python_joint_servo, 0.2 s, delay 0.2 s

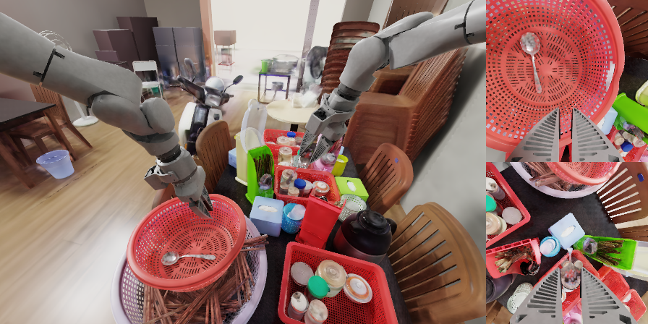R joints 83 -36 -149 -86 32 14 50, 619 -193 365, 22 17 -96, 74 61 28, 35. L joints -88 41 154 -122 114 -25 26, 454 135 264, 11 -26 -96, 99 -4 12, 21. Base. Camera 53 25 746, 81 1 -58, 1 -100 1
right.servo_j([1.446, -0.627, -2.599, -1.503, 0.565, 0.240, 0.873])
right.gripper.move(0.035)
left.servo_j([-1.528, 0.720, 2.688, -2.135, 1.981, -0.430, 0.450])
left.gripper.move(0.021)
base.move(0.000, 0.000, 0.000)

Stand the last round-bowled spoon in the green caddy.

right.servo_j([1.458, -0.576, -2.611, -1.501, 0.503, 0.240, 0.892])
right.gripper.move(0.000)
left.servo_j([-1.511, 0.701, 2.686, -2.138, 1.971, -0.465, 0.461])
